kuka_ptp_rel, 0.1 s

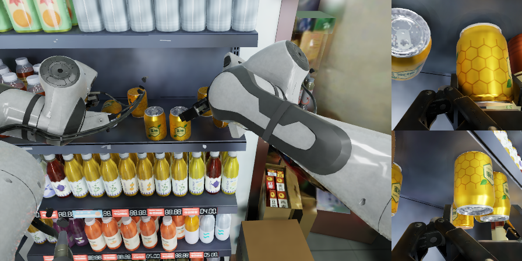R joints 40 -13 -6 -109 30 138 -44, 502 135 105, 36 67 -64, -88 47 -1, 75. L joints 23 -32 0 -132 23 147 -32, 498 510 76, 60 49 -64, -63 78 0, 65. Camera -108 2 474, 81 16 -57, 19 -98 0

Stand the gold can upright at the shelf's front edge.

R: GRIP(74.8)
L: PTP_REL {A1 -0.07, A2 -0.01, A3 0.05, A4 0.01, A5 0.07, A6 -0.01, A7 -0.06}
L: GRIP(25.0)
